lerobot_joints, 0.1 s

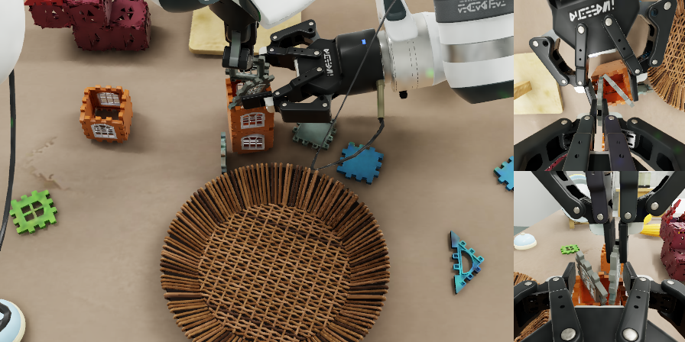R joints -1 32 20 -107 83 111 -136, 555 35 119, -13 98 -17, 99 13 0, 54. L joints -22 19 -15 -96 10 118 58, 572 40 148, 9 0 -100, -99 11 -9, 8. Camera -7 2 867, 50 2 -86, 4 -100 0
{"right_j1.pos": -1.5, "right_j2.pos": 31.9, "right_j3.pos": 19.5, "right_j4.pos": -106.7, "right_j5.pos": 82.8, "right_j6.pos": 110.9, "right_j7.pos": -136.0, "right_grip.pos": 61, "left_j1.pos": -22.0, "left_j2.pos": 19.2, "left_j3.pos": -14.8, "left_j4.pos": -95.5, "left_j5.pos": 9.8, "left_j6.pos": 117.5, "left_j7.pos": 58.0, "left_grip.pos": 10}

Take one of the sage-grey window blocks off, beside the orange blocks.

{"right_j1.pos": -1.5, "right_j2.pos": 31.9, "right_j3.pos": 19.5, "right_j4.pos": -106.7, "right_j5.pos": 82.8, "right_j6.pos": 110.9, "right_j7.pos": -136.0, "right_grip.pos": 62, "left_j1.pos": -22.2, "left_j2.pos": 19.2, "left_j3.pos": -14.8, "left_j4.pos": -95.4, "left_j5.pos": 9.9, "left_j6.pos": 116.9, "left_j7.pos": 57.8, "left_grip.pos": 10}
